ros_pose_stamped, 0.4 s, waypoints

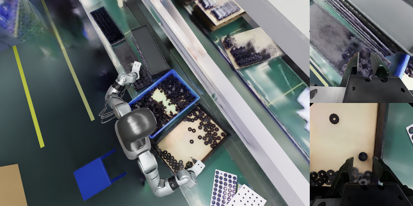R 212 -319 47, 39 12 -91, 28 -96 -1, 45. L 209 415 81, 54 44 -72, 66 -75 4, 27. Camera 79 -69 984, 12 24 -96, 88 -47 0
right_pose: {position: {x: 0.2116, y: -0.3192, z: 0.0470}, orientation: {x: -0.968, y: -0.138, z: -0.208, w: 0.035}}
right_gripper: {position: 0.0450}
left_pose: {position: {x: 0.2092, y: 0.4153, z: 0.0812}, orientation: {x: -0.864, y: -0.334, z: -0.359, w: 0.116}}
left_gripper: {position: 0.0266}

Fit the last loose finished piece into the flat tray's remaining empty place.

right_gripper: {position: 0.0464}
left_pose: {position: {x: 0.2012, y: 0.4341, z: 0.0509}, orientation: {x: -0.871, y: -0.369, z: -0.301, w: 0.124}}
left_gripper: {position: 0.0119}
